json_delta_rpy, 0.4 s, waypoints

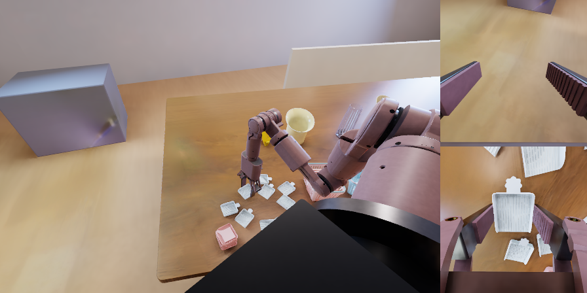R 412 -450 38, 0 -1 -100, -100 4 0, 50. L 584 433 33, 75 -1 -67, -2 -100 -1, 81. Base. Head -37 41. Camera 48 -37 753, 60 -45 -66, -60 -80 0

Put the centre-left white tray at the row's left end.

{"right": {"position": {"x": 50.7, "y": 9.7, "z": -1.7}, "rotation": {"roll": 0.2, "pitch": 0.3, "yaw": 25.2}, "grip": 0.53}, "left": {"position": {"x": 0.1, "y": -0.1, "z": 0.2}}, "head": {"pan": 0.1, "tilt": 0.0}}
